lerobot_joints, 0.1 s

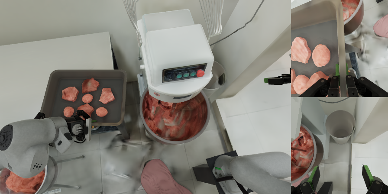R joints -7 -53 -28 -150 -9 128 -23, 351 -691 159, 51 1 -86, -2 -100 -2, 88. L joints -58 -38 26 -152 -4 144 80, 371 188 105, 21 -51 -83, -89 25 -37, 10. Camera 126 2 866, 37 -10 -92, -26 -97 0
{"right_j1.pos": -6.6, "right_j2.pos": -53.0, "right_j3.pos": -27.8, "right_j4.pos": -150.0, "right_j5.pos": -9.4, "right_j6.pos": 127.7, "right_j7.pos": -23.4, "right_grip.pos": 100, "left_j1.pos": -57.9, "left_j2.pos": -38.2, "left_j3.pos": 25.7, "left_j4.pos": -151.8, "left_j5.pos": -3.8, "left_j6.pos": 144.5, "left_j7.pos": 80.3, "left_grip.pos": 11}

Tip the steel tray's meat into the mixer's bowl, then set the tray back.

{"right_j1.pos": -6.6, "right_j2.pos": -53.0, "right_j3.pos": -27.8, "right_j4.pos": -150.0, "right_j5.pos": -9.4, "right_j6.pos": 127.7, "right_j7.pos": -23.4, "right_grip.pos": 100, "left_j1.pos": -59.5, "left_j2.pos": -40.6, "left_j3.pos": 23.3, "left_j4.pos": -153.1, "left_j5.pos": -5.2, "left_j6.pos": 143.0, "left_j7.pos": 79.4, "left_grip.pos": 0}
